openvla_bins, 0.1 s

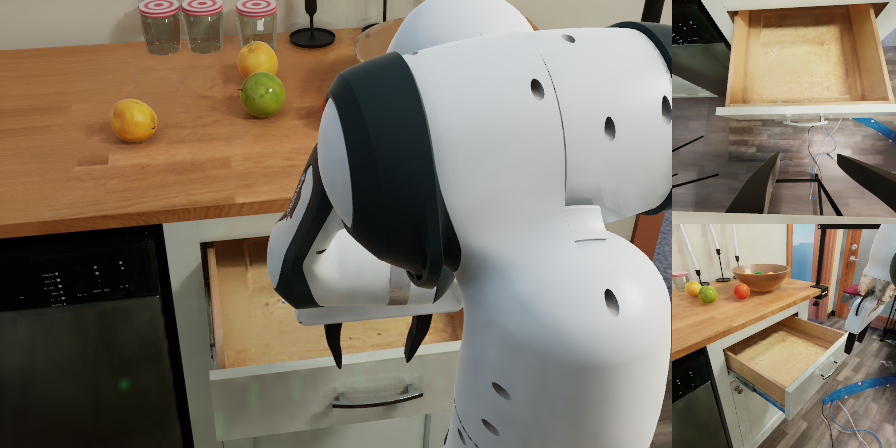R 49 165 1080, -3 75 67, 99 -8 14, 80. Camera 758, 0 -82 -57

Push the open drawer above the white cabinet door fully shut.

130 135 137 131 128 129 255
